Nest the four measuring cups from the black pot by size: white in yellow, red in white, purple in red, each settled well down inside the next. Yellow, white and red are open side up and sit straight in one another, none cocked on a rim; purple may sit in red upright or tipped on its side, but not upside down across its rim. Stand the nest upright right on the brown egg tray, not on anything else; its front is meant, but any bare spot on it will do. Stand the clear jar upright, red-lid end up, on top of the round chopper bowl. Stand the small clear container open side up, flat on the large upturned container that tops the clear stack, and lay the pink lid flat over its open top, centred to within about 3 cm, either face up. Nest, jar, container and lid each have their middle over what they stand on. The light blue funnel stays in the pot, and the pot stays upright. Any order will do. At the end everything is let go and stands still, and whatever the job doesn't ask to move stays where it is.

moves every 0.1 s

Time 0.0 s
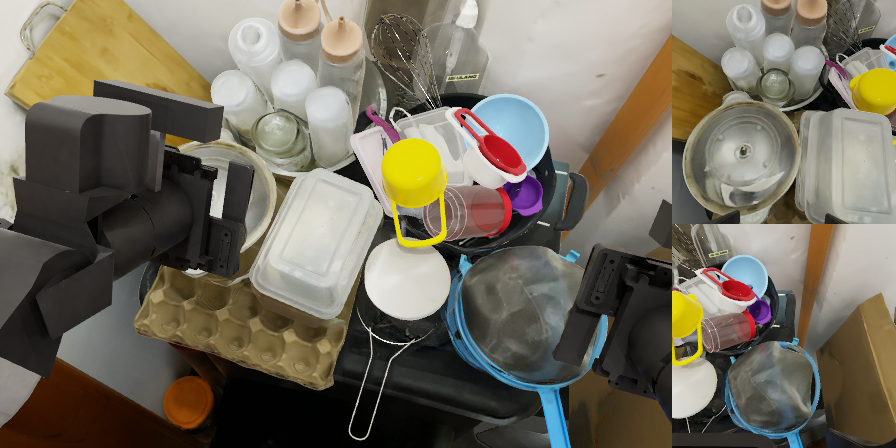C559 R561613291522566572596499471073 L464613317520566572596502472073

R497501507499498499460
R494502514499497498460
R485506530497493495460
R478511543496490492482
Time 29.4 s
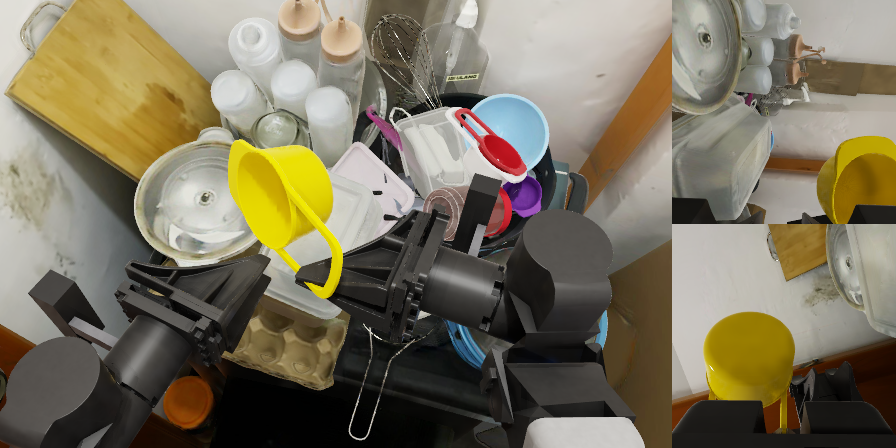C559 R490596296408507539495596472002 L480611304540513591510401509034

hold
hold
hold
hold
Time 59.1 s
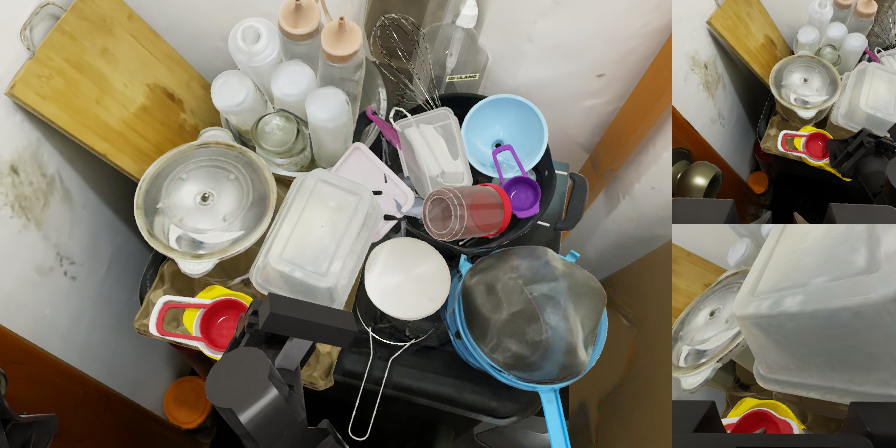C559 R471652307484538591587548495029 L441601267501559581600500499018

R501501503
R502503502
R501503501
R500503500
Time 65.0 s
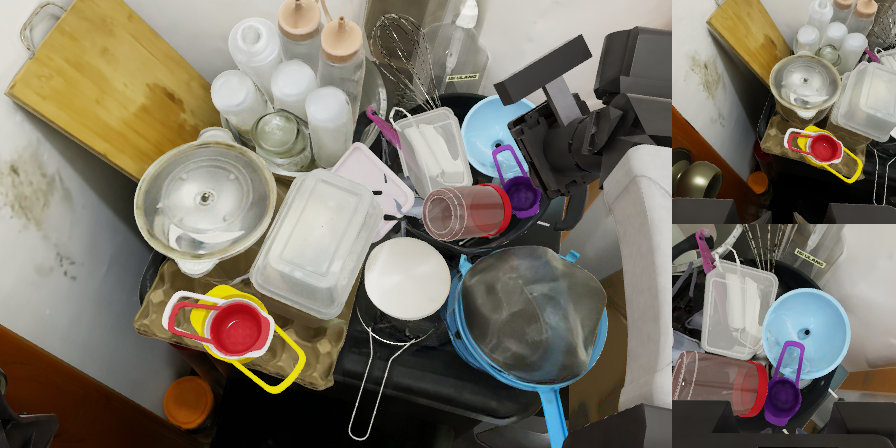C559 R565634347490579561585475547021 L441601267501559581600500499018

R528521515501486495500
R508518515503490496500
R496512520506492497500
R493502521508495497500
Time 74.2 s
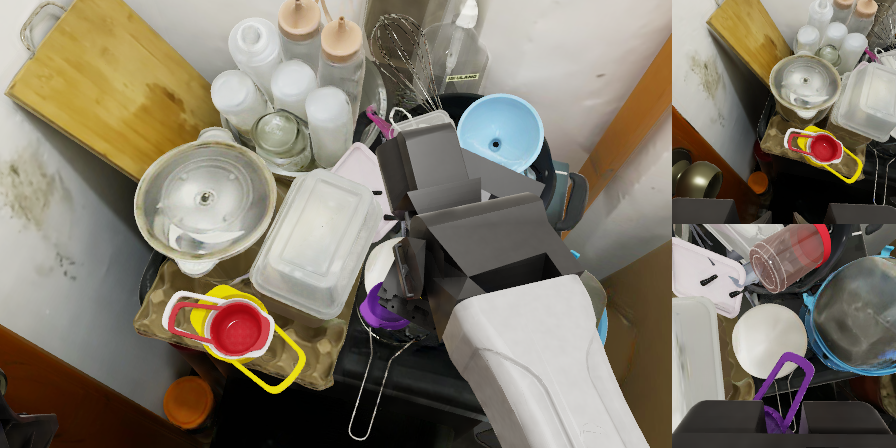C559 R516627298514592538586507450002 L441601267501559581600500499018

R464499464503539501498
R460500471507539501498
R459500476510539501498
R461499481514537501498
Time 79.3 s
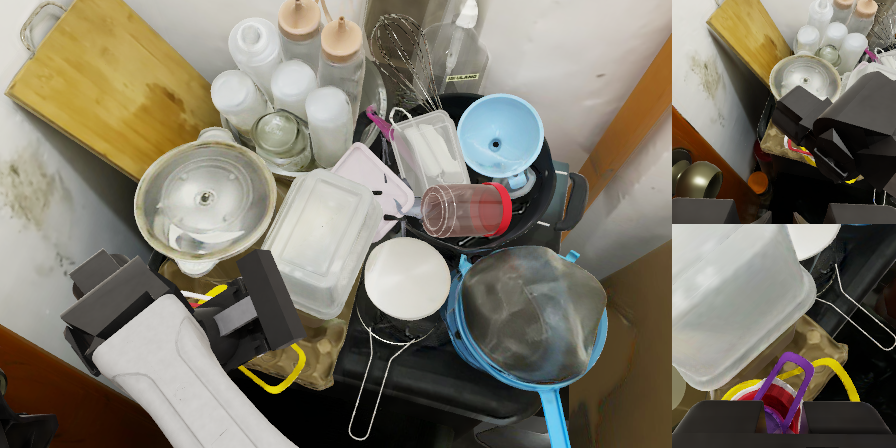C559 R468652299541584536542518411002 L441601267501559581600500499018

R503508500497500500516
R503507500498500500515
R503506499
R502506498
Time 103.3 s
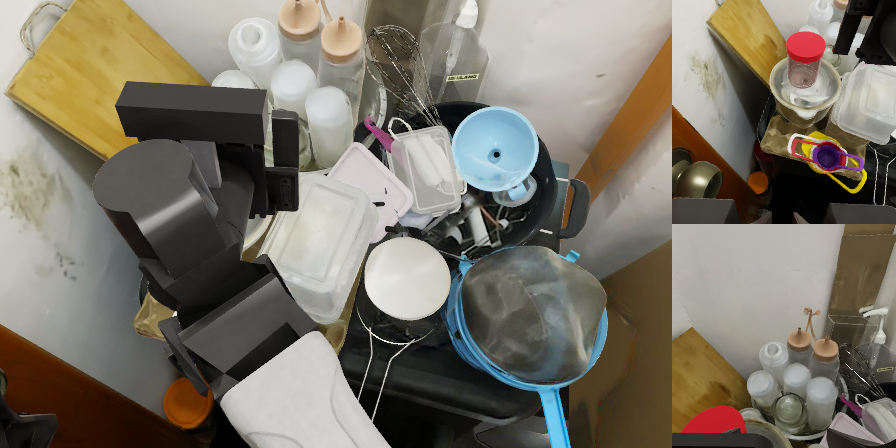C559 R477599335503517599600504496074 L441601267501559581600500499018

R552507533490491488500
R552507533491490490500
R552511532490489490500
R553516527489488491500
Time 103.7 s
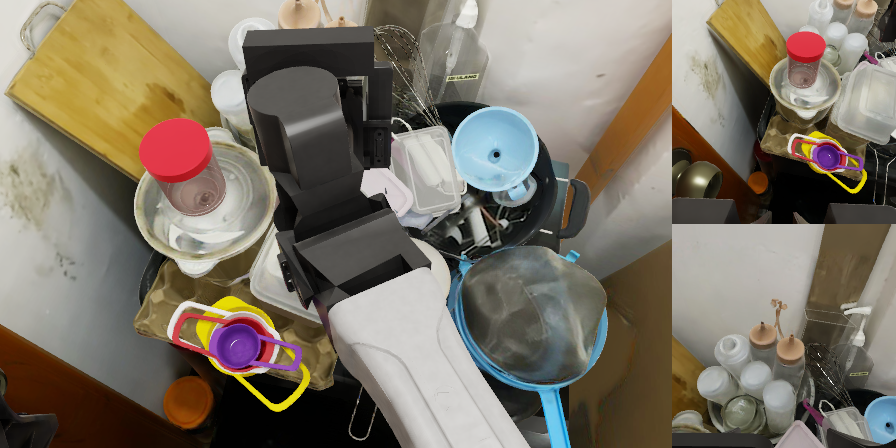C559 R498602346502526596600494500074 L441601267501559581600500499018

R554517523488488491500
R554516516489488493500
R554514512490488495500
R549518508490488497500
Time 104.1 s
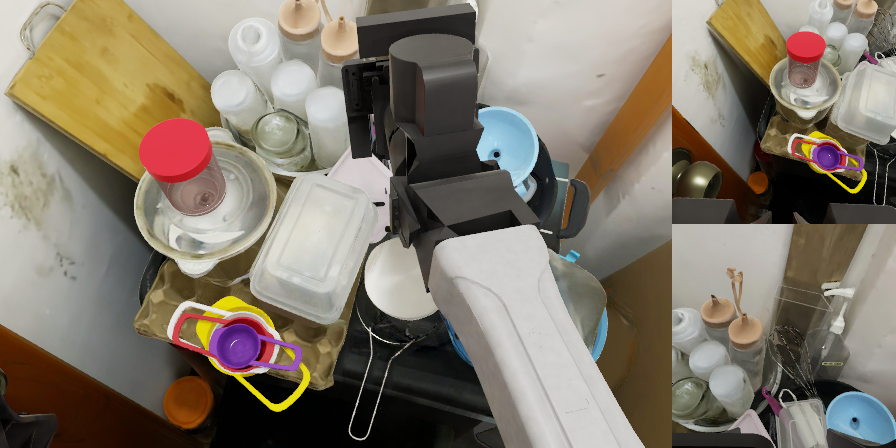C559 R519609352499538592599489506074 L441601267501559581600500499018

R543523507490488498500
R526537506489488499500
R511550505489488500500
R499553507491490500500
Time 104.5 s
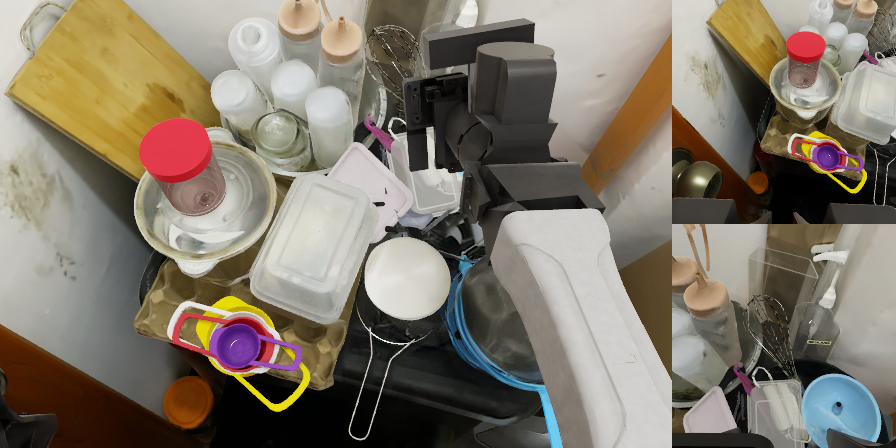C559 R532621354494549587599490513074 L441601267501559581600500499018

R492553509493492500500
R492541513497494500500
R494527517501496500500
R495510517505497500500
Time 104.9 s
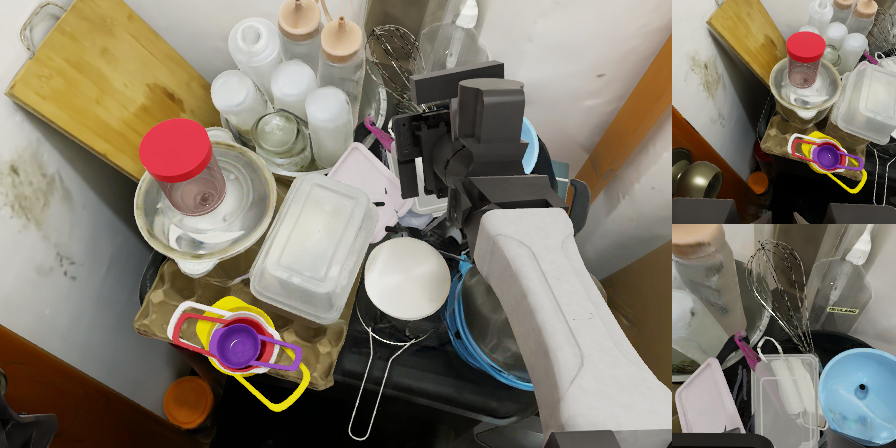C559 R530638355490557582598492517074 L441601267501559581600500499018

R496500516506497500500
R496493513506497500500
R496492510506497500500
R497491509505498499500
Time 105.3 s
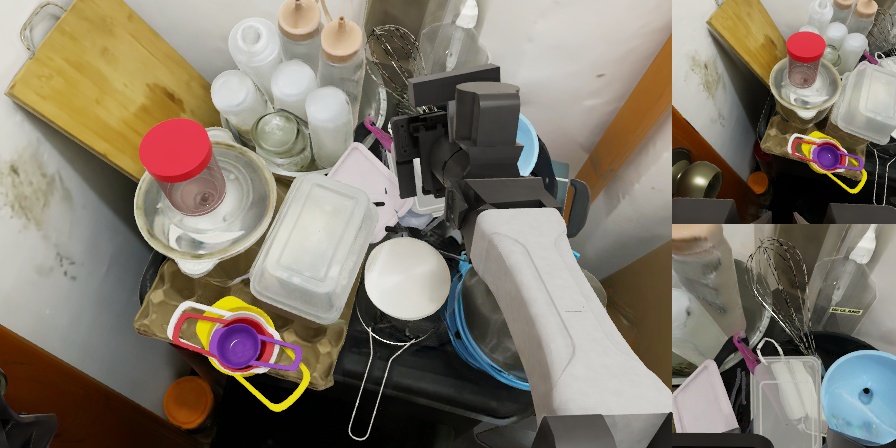C559 R530639357490556582598492518074 L441601267501559581600500499018

R497491508505498499500
R497492507504498499500
R497492507504498499500
R497493507504498500500
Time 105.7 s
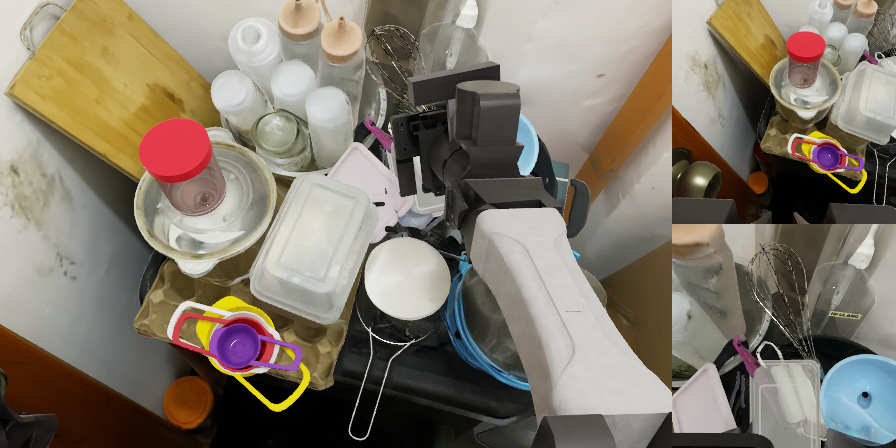C559 R530638358490555583598491518074 L441601267501559581600500499018

R497494506503498500500
R498495504
R499496503
R499497501
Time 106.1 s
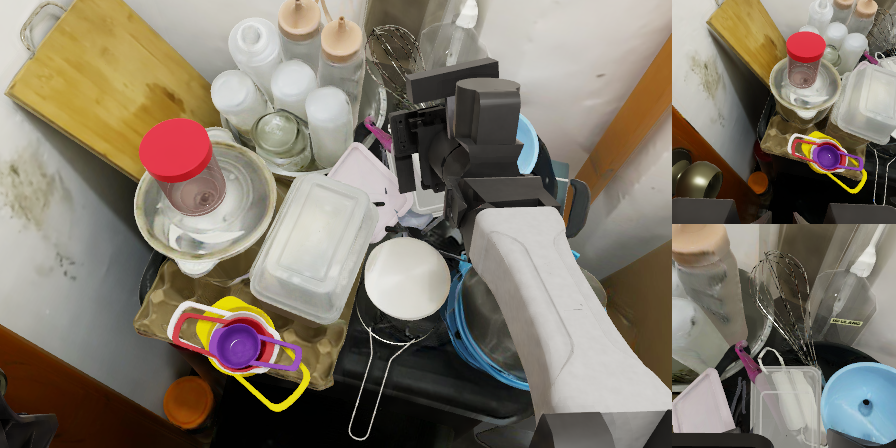C559 R529637359488553584598491519074 L441601267501559581600500499018

R500498501
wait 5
R500500500502500501500
R500499502505500501500
R500496505510500502500
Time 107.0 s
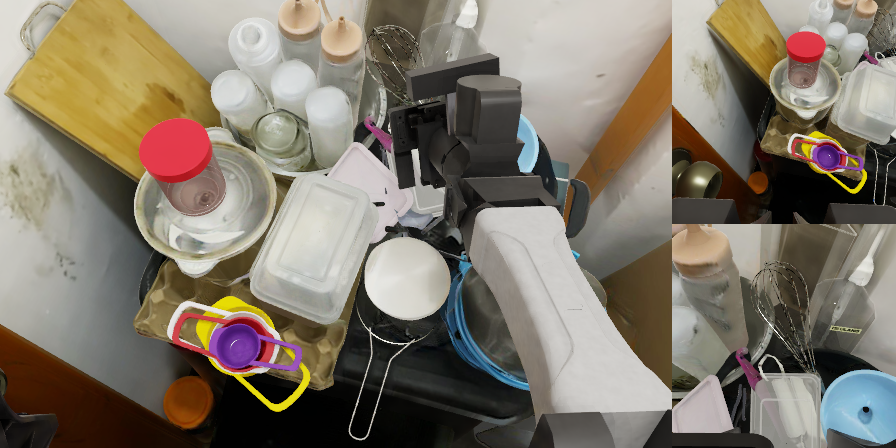C559 R529636360488550586598490520074 L441601267501559581600500499018

R500496505514500503500
R500492507517499504500
R500482510520499505500
R500475518520500505500
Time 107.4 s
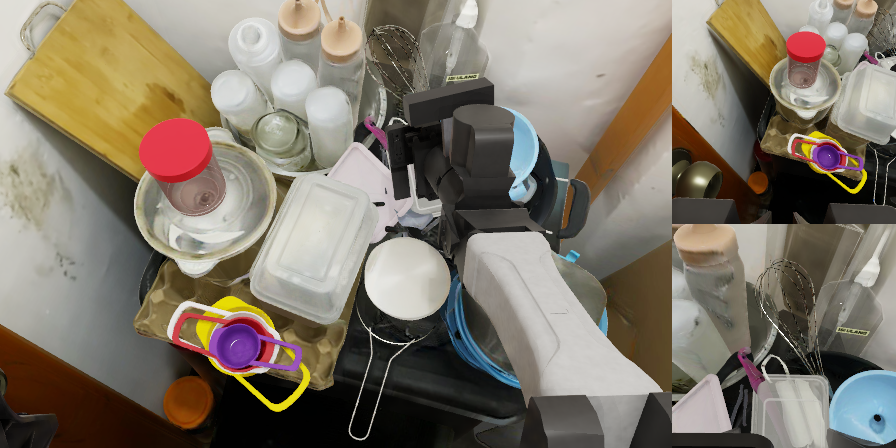C559 R528640362485540590597491521074 L441601267501559581600500499018

R499475524518500504500
R499486529512501503500
R499501532506501503500
R500510530502501502500
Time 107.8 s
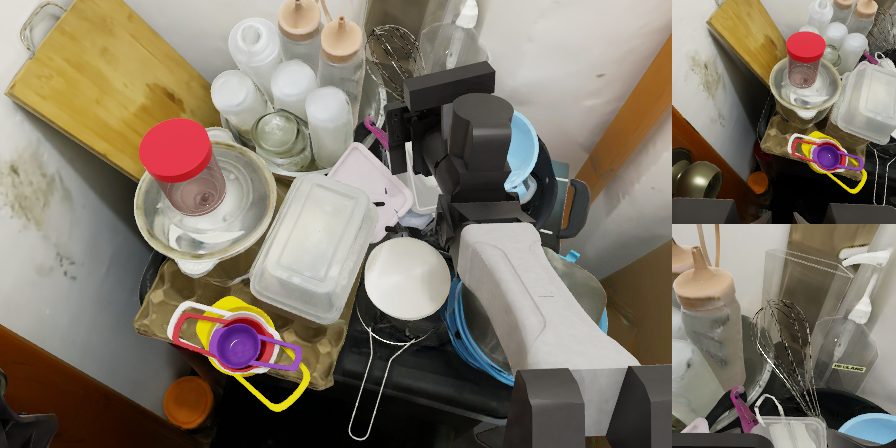C559 R527637372484528595597490520074 L441601267501559581600500499018

R499512524
R499510518
R500510511
R500511506
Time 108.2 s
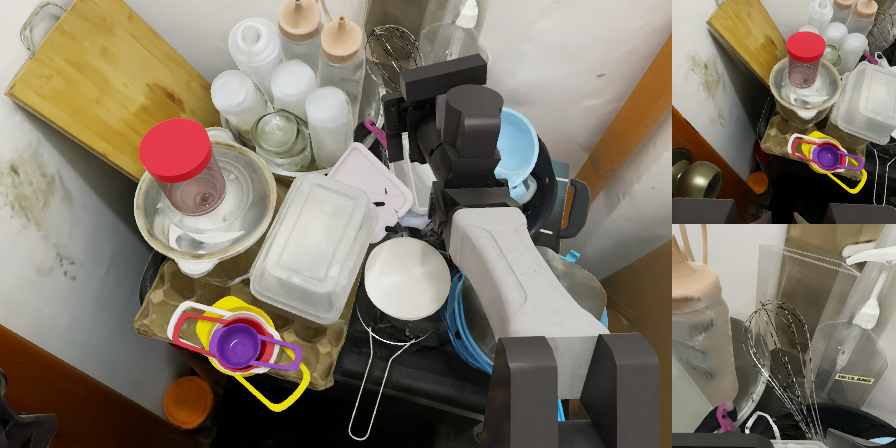C559 R527640378484527595597490520074 L441601267501559581600500499018

R500513503
R500513501
R501512499
R501510499
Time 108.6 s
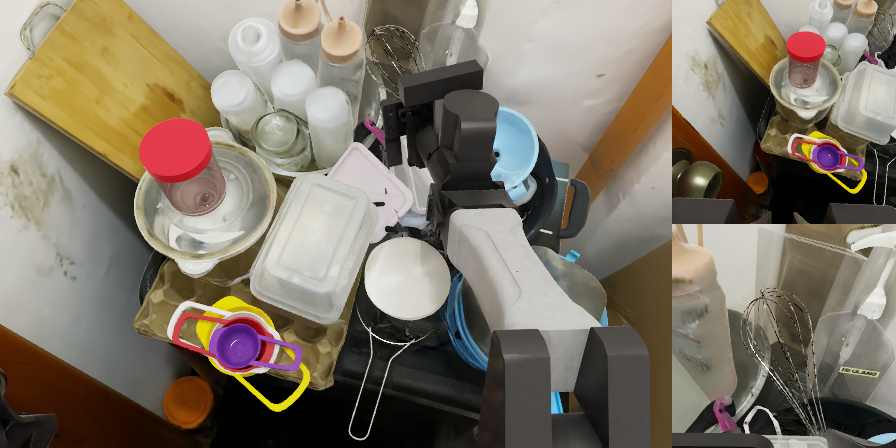C559 R527643379484528595597490520074 L441601267501559581600500499018

R501507499
R501510498
R502513497
R502513496
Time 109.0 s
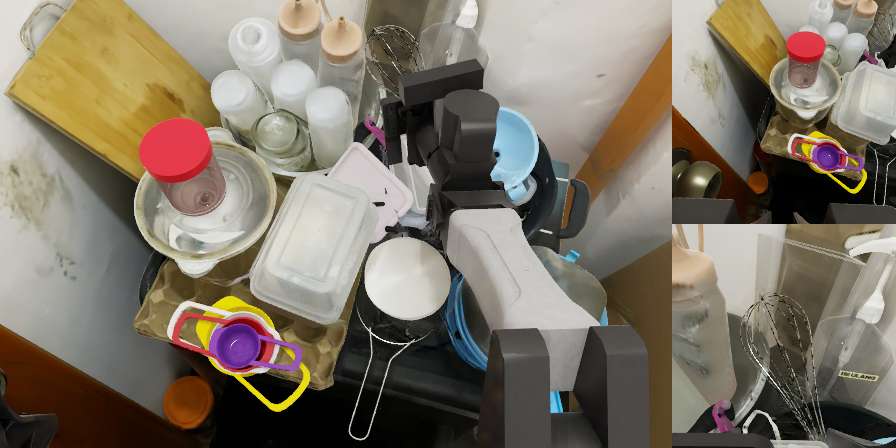C559 R527642379484526595597489520074 L441601267501559581600500499018

R502514496
R502514496498501502500
R502513496498501502500
R502513495498501502500
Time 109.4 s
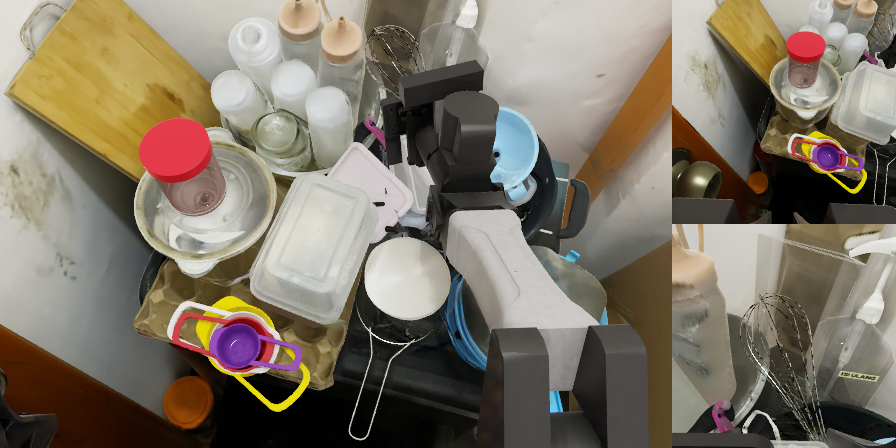C559 R527643379484526595598490519074 L441601267501559581600500499018

R502513495497501502500
R502511496497501501500
R502509497497501501500
R502509497497501501500
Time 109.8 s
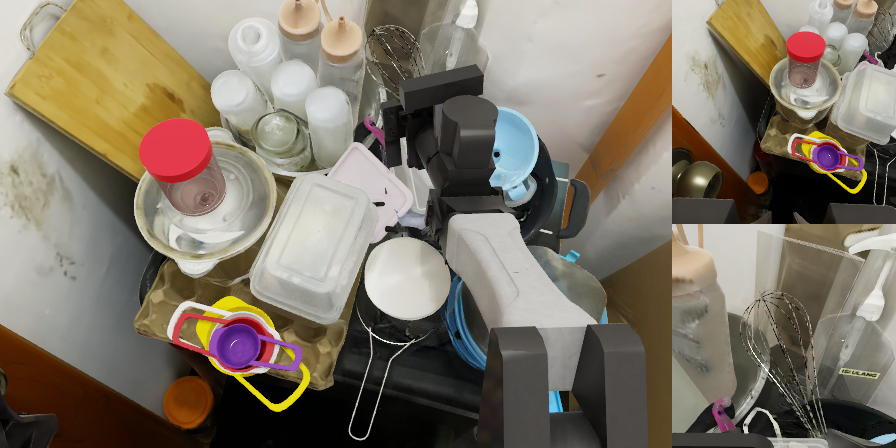C559 R527643379484525595598490519074 L441601267501559581600500499018

R501509496497501501500
R501509496497501501500
R501509496496501500500
R501509496496500500500
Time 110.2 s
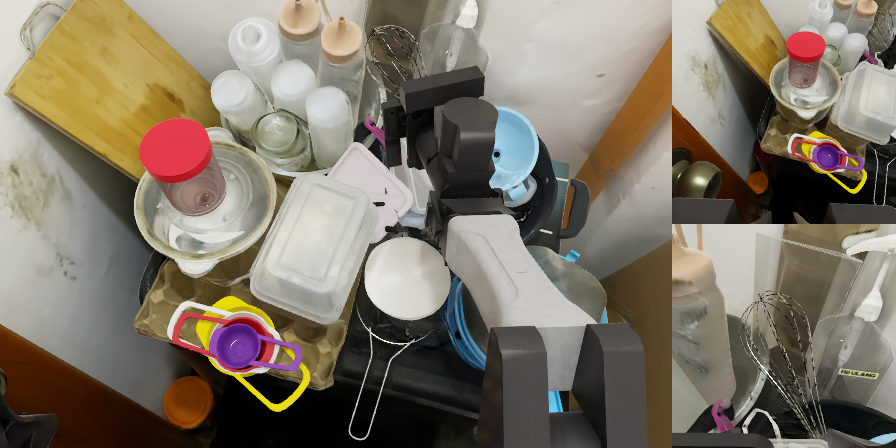C559 R527643379484524596598491518074 L441601267501559581600500499018

R501509496496500500500
R500509496496500500500
R499508496496500500500
R499508496496500500500
R500508497496500500500
R499507497497500500500
R499507497497500500500
R499508497497500500500
R499510496497499500500
R500512496497500500500
R500514495497500500500
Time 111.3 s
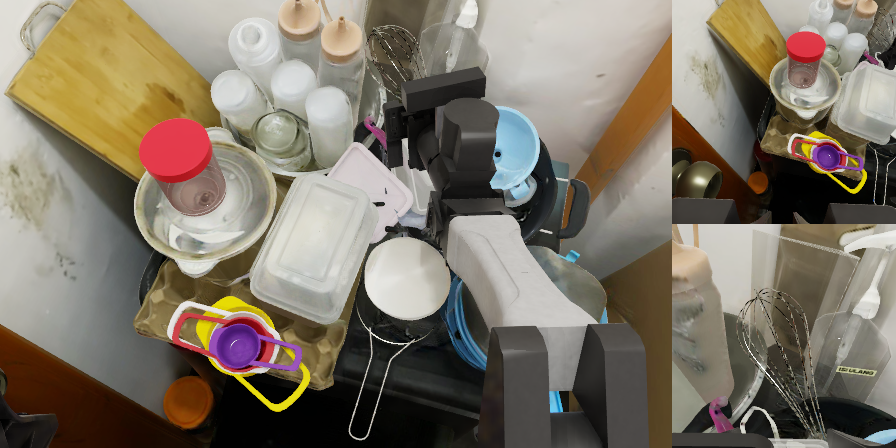C559 R527644379485525596598491518074 L441601267501559581600500499018

R500516495497499500500
R500518495497499500500
R499517495496499500500
R499517495496499500500
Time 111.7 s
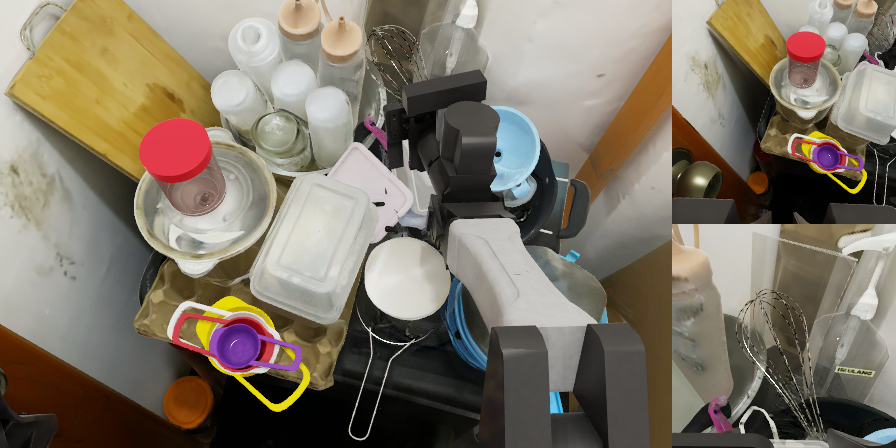C559 R528644379485523596598490518074 L441601267501559581600500499018

R499518495495499500500
R499518495495499500500
R498517495495499500500
R498517495495499500500
R499518495495499500500
R499518495495499500500
R499518495495499500495
R499517495495499500495
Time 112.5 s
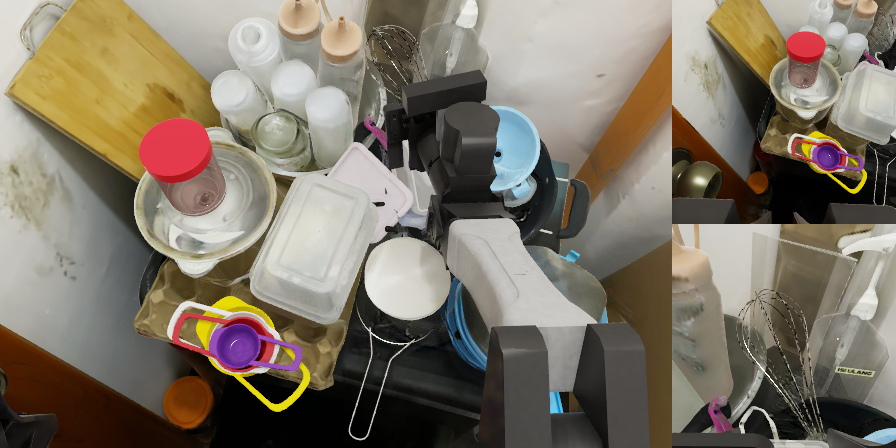C559 R527644379485523596598490518073 L441601267501559581600500499018

R499518495495499500495
R499518495495499500506
R498517495495499500500
R499518495495499500500
R499518495495499500500
R499517495495499500500
R498518495495499500500
R498517495495499500500
R499517495495499500500
R499518495495499500500
R499517495495499500500
R499515496495499500500
R499513496496499500500
R499507497498500500500
R499501499499500500500
R498498500499498500500
R496494502498496501500
R493491503497493502500
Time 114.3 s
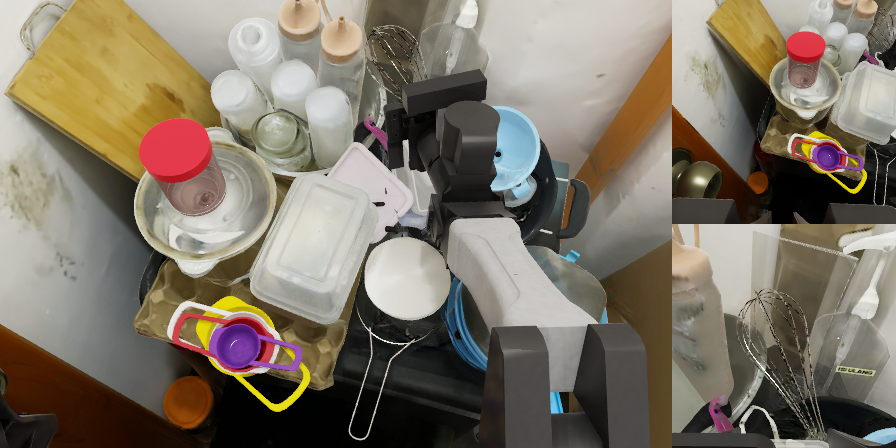C559 R527644379484525596598491518073 L441601267501559581600500499018

R488488505497490502500
R486485505498488501500
R486481506499488500500
R489478505501489496500
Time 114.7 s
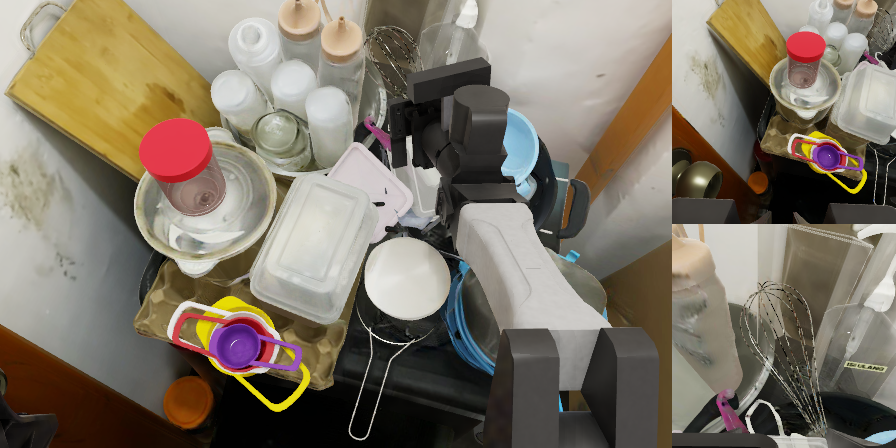C559 R527644378478533592597494525071 L441601267501559581600500499018

R491474503502490491500
R494469502503491488506
R498463503504492486492
R500454505507493484495
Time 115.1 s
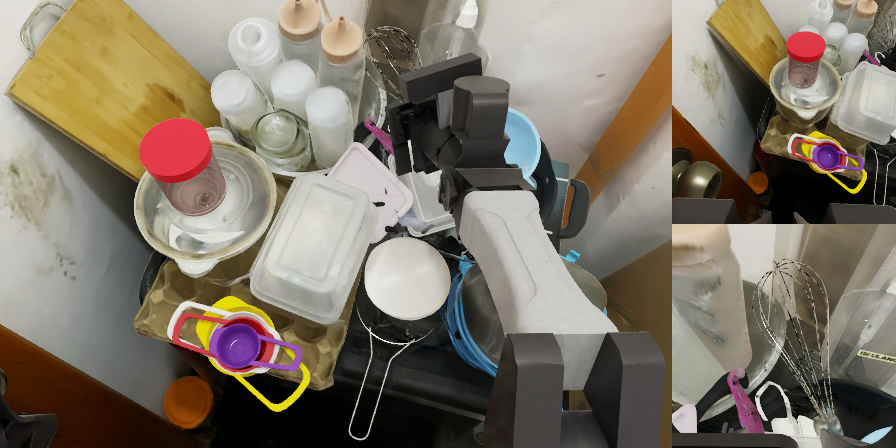C559 R526646374475544586594491533060 L441601267501559581600500499018

R500449506508493484492
R500443505511494485492
R500431507515495487492
R500420507519496490492 L508499507503500495515
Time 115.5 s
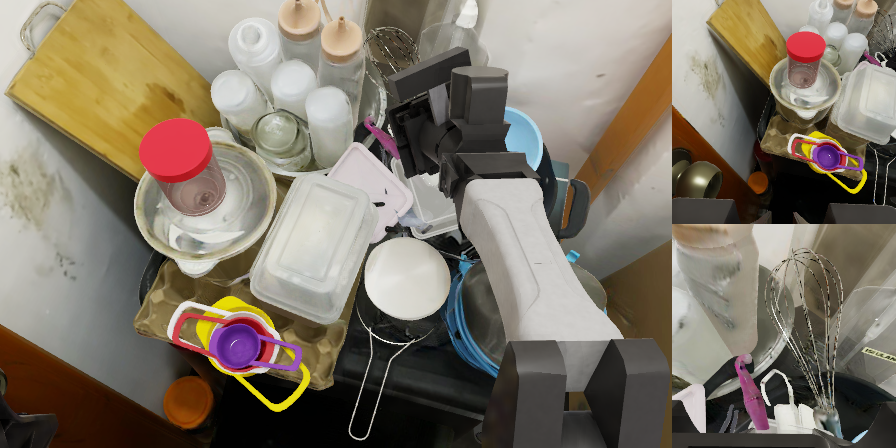C559 R527645371475553581591484539047 L441601267501559581600500499022

R500405508523497493492 L515497514506499490515
R499396507526498500492 L529493528511499477508
R499394505527499507492 L537487539514496467500
R499402499525500520492 L545479542516497458500
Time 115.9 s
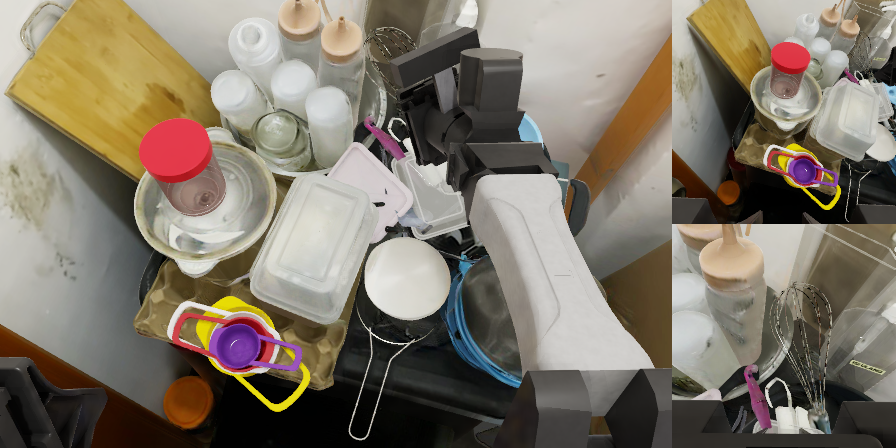C559 R526634368472548583591485539027 L449602274511553584598481499034

R497411496523501531492 L558471540518503453500
R499417489519500540492 L563463530516509450500
R500417483516499545492 L564458521512512448500
R493411476515496546494 L559455518509514449500
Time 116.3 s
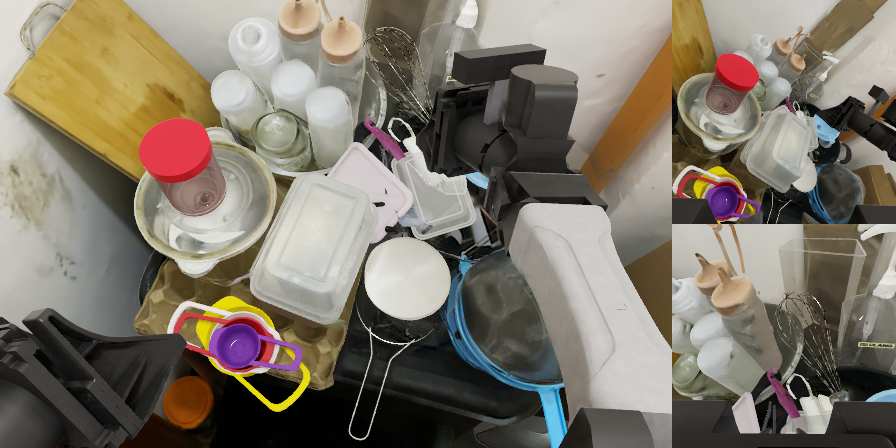C559 R527629359461539583592523532013 L465598283536533587580440489034

R485404471515494546492 L556454516508517451500
R474398468515491545495 L552455518507519454500
R468397466515490545495 L549454521507520456500
R461398463514488543496 L541458521506522461500
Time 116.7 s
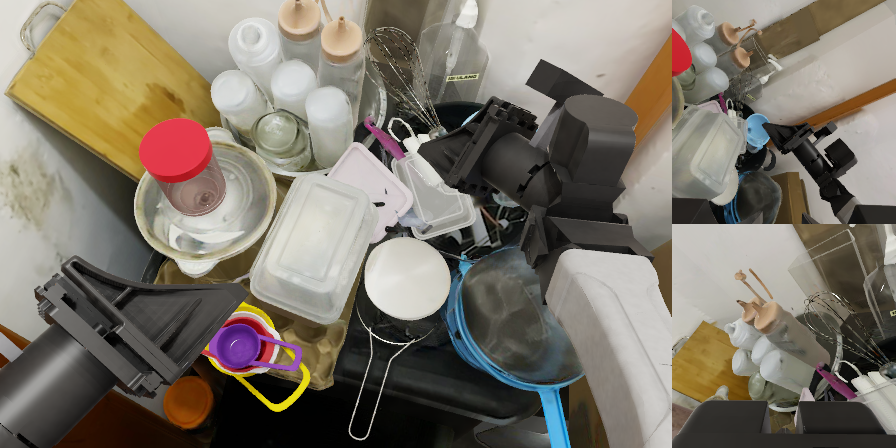C559 R521618347447524581570566527000 L479591291558510581545413479034

R457401460512487542500 L533461518506523465500
R455403456510485540500 L522466509507522472500
R454404451509483538500 L514470501508520477500
R458409451510483532506 L509476493508516484500
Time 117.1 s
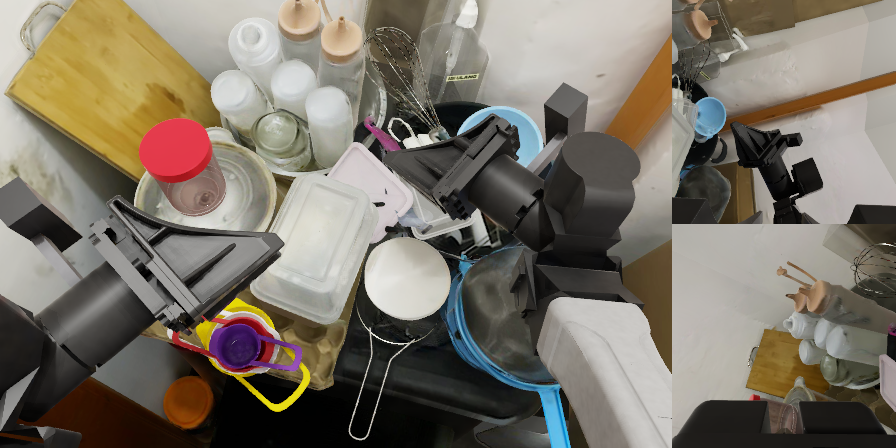C559 R509607335434507575533592521000 L486588298571494570517404475034

R465415453511484526500 L507479489508513489500
R477425463514488518500 L504483489507509493500
R484435470515491512500 L502490493504506496500
R491445479518494507500 L501497495502504498500
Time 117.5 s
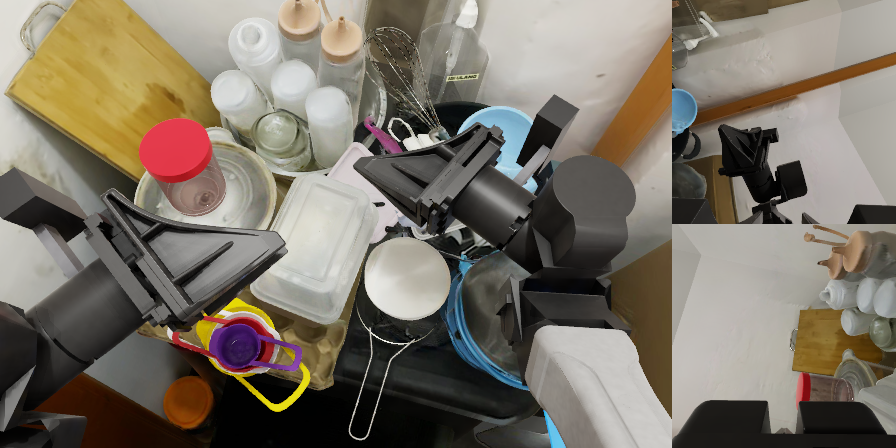C559 R503598326427498568511598515000 L487583296576485563507405468034

R493451484519496503500 L501500497
R495455487520498500500 L501501498
R495457489521499499500
R496458489522499498500
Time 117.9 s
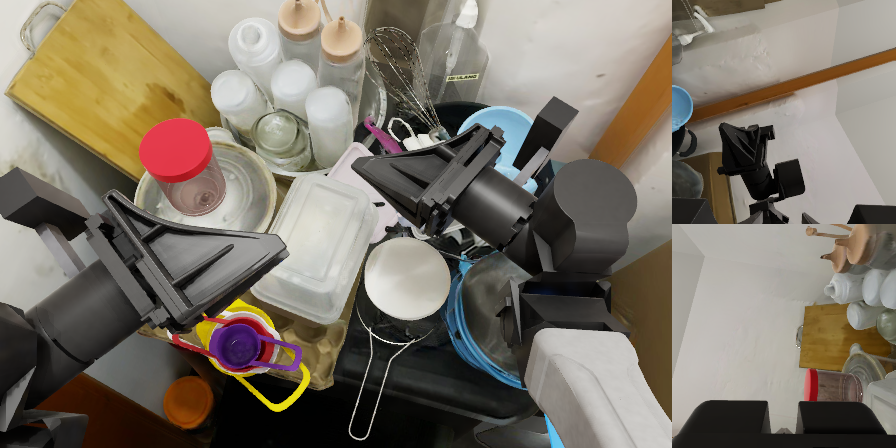C559 R502596325426496567507599514000 L488583295577484561506405468034

R496458489522499498500
R496460490521499498500
R497467492518500498500
R499476496514500498500
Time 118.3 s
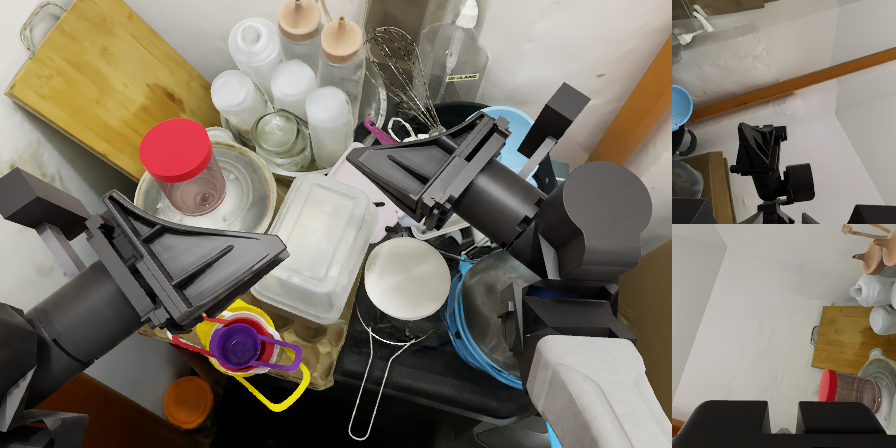C559 R501589323425489565508596525000 L488583295578484561506406468034

R500485499510500498500
R501491501506501499500
R501496501504501499500
hold
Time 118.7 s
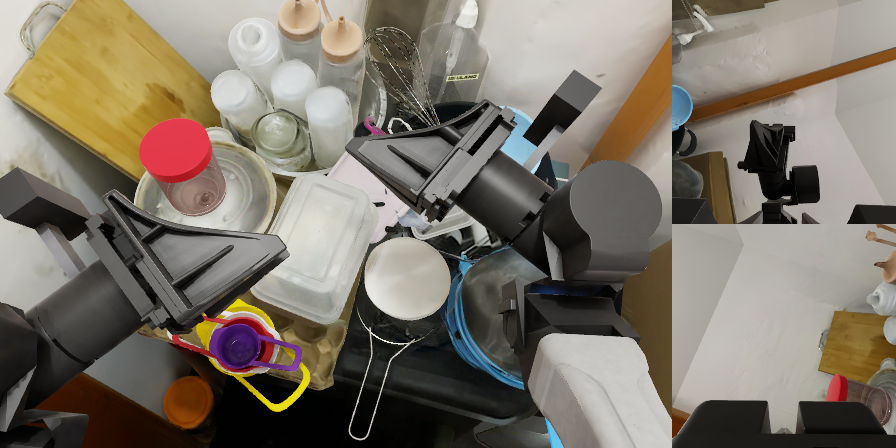C559 R501585322425485564509594532000 L488583295578484561506406468034

R501501502
R501502502
R501502502
R501502502
R501502502
R501502502
R501502502
R501502502
R501502501
R501502501
R501502501
hold
R503505509499503497540
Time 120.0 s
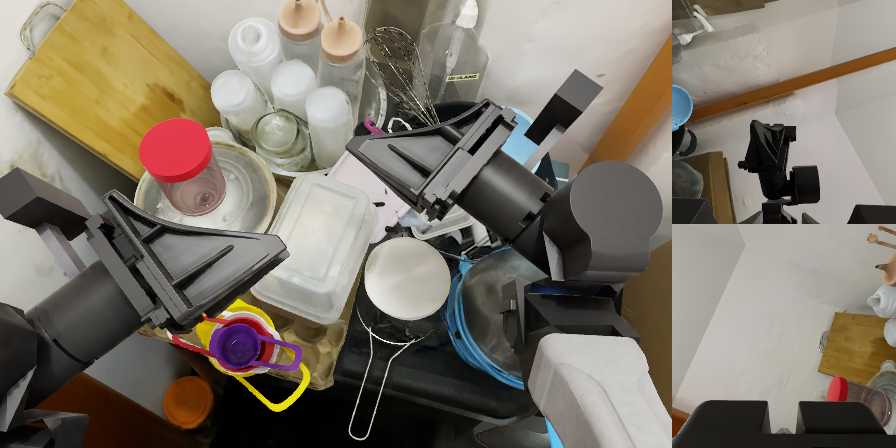C559 R501585323425485564509594533005 L488583295578484561506406468034

R506508518500507494540
R514518534501514485540
R522530547501520477540
R530545552498523468527
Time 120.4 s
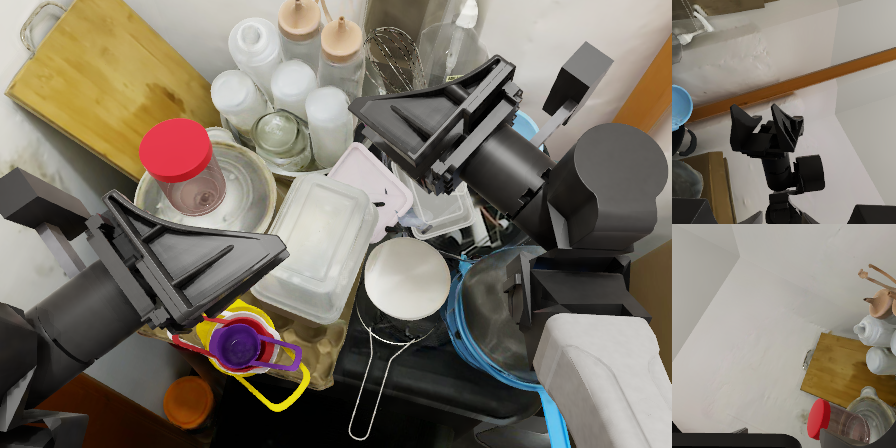C559 R504585331432490572527589537068 L488583295578484561506406468034

R534557550495523462512
R540566541492521457500
R544572532489519453500
R549574518486514450500
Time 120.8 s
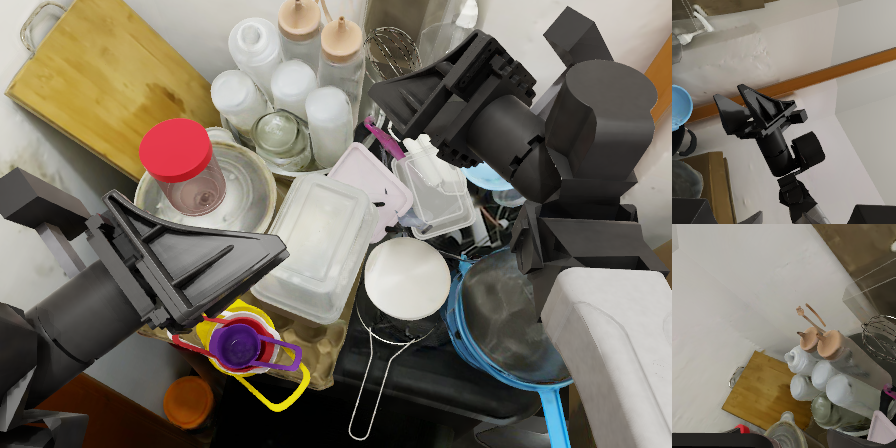C559 R513597345449514585566570528074 L488583295578484561506406468034

R552574508483510447500
R554571493481504446500
R555567483478500446500
R551559474477496452500
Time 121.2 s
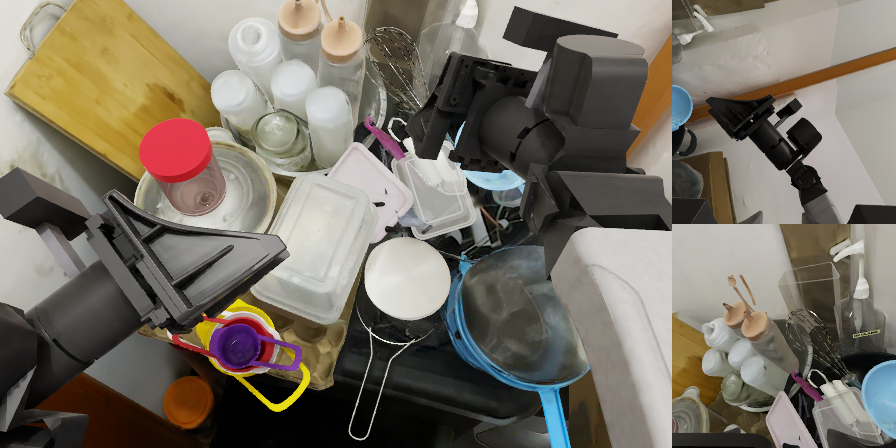C559 R527610346470544585594531517074 L488583295578484561506406468034

R546551470477493457500
R536541472480493468500
R527532476484494477500
R517524483488496486500
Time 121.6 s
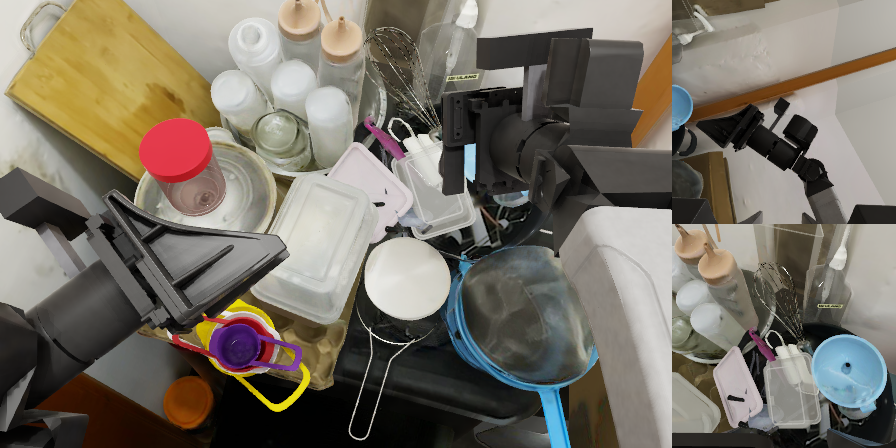C559 R537618340483563576598503520074 L488583295578484561506405468034

R510518488491498492500
R506513493494499496500
R504511496496499499500
R502510497496499500500
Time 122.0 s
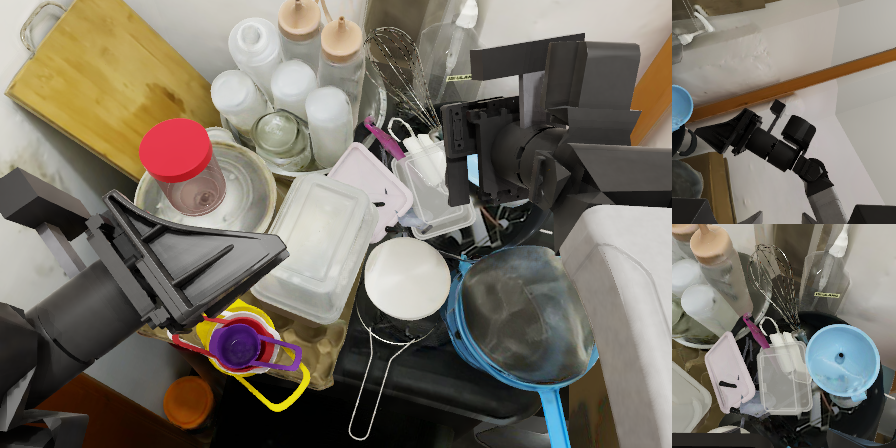C559 R539620339485566573598499521074 L488583295578484561506405468034

R502509498497500500500
R501508498
R501505498
R500503499
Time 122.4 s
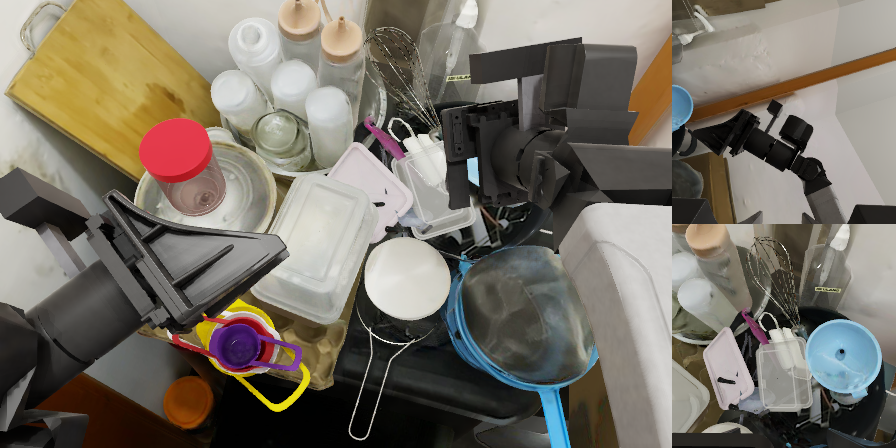C559 R539621338485568572598499521074 L488583295578484561506405468034

R500503499
R500503499
R500503499
R500502499
R499502499
R499502499
R499502499
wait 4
R497503504500498504495
